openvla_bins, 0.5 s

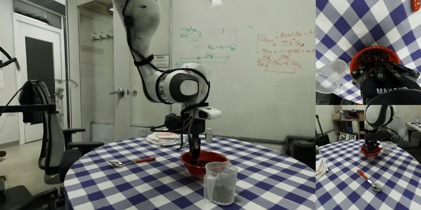R 127 207 665, 1 100 9, 6 -9 99, 5. Camera 294, 0 -100 -8

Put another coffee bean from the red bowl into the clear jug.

138 56 89 128 128 128 1
